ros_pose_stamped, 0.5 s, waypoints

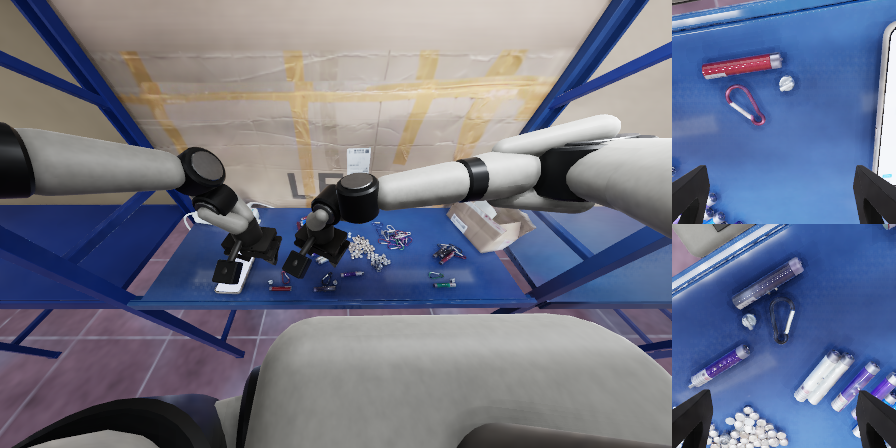R 333 89 123, -1 0 -100, 50 87 -1, 70. L 332 248 120, 0 -1 -100, 16 99 -1, 69. Base. Camera 67 59 532, 68 -1 -73, -1 -100 0
right_pose: {position: {x: 0.3333, y: 0.0893, z: 0.1231}, orientation: {x: -0.257, y: -0.967, z: 0.002, w: 0.003}}
right_gripper: {position: 0.0695}
left_pose: {position: {x: 0.3319, y: 0.2477, z: 0.1198}, orientation: {x: -0.082, y: -0.997, z: 0.004, w: 0.000}}
left_gripper: {position: 0.0688}
base: {forward: 0.0000, left: 0.0000, turn_left: 0.000}

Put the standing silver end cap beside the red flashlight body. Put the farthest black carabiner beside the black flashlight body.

right_pose: {position: {x: 0.3356, y: 0.0885, z: 0.1224}, orientation: {x: -0.259, y: -0.966, z: 0.003, w: 0.002}}
left_pose: {position: {x: 0.3318, y: 0.2476, z: 0.1196}, orientation: {x: -0.082, y: -0.997, z: 0.005, w: 0.001}}
left_gripper: {position: 0.0704}
